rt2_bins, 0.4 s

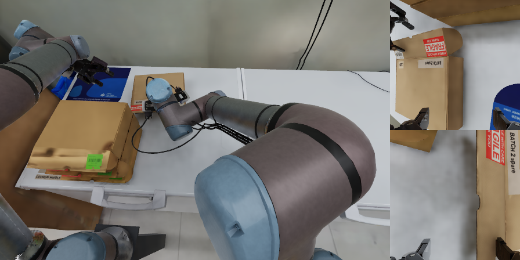R 546 158 63, 35 5 -94, 93 12 35, 88. L 667 459 150, 7 -58 -81, -10 80 -59, 88. Camera 75 2 750, 50 5 -87, 6 -100 -2

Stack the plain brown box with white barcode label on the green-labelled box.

0 131 127 167 129 130 129 0 128 128 128 128 128 128 0
